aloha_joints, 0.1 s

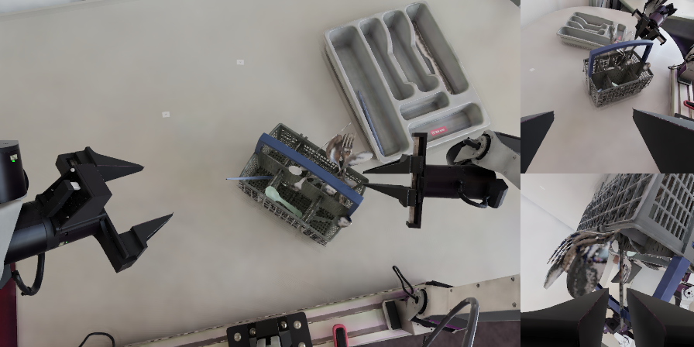R joints -26 101 51 -81 -76 26, 255 -231 180, 28 94 -19, -91 19 -38, 19. L joints -12 76 78 -62 36 44, 273 125 293, 28 -65 -70, -92 -40 1, 87. Camera 151 -11 761, 25 -5 -97, -19 -98 0
[-0.210, 1.330, 1.360, -1.089, 0.626, 0.765, 1.00, -0.459, 1.761, 0.890, -1.420, -1.329, 0.450, 0.22]

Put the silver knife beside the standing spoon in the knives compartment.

[-0.210, 1.330, 1.360, -1.089, 0.626, 0.765, 1.00, -0.348, 1.633, 0.783, -1.037, -1.390, 0.823, 0.22]
